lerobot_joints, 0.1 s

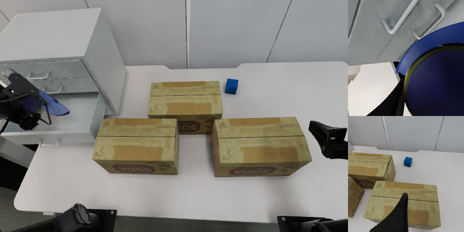R joints 6 28 -41 1 51 0, 181 -273 359, 81 15 -56, 15 -99 -4, 81. L joints 29 79 -54 -6 29 80, 304 504 269, 58 32 -75, -42 -67 -61, 87. Camera -11 9 705, 53 8 -84, 3 -100 -8
{"right_j1.pos": 6.3, "right_j2.pos": 27.8, "right_j3.pos": -40.8, "right_j4.pos": 1.1, "right_j5.pos": 51.1, "right_j6.pos": -0.1, "right_grip.pos": 81, "left_j1.pos": 29.5, "left_j2.pos": 78.9, "left_j3.pos": -53.7, "left_j4.pos": -6.5, "left_j5.pos": 29.1, "left_j6.pos": 79.5, "left_grip.pos": 87}

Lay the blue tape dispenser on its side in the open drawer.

{"right_j1.pos": 5.8, "right_j2.pos": 28.2, "right_j3.pos": -40.3, "right_j4.pos": 0.4, "right_j5.pos": 51.9, "right_j6.pos": -0.4, "right_grip.pos": 82, "left_j1.pos": 36.9, "left_j2.pos": 97.2, "left_j3.pos": -68.6, "left_j4.pos": -13.8, "left_j5.pos": 41.2, "left_j6.pos": 85.3, "left_grip.pos": 45}
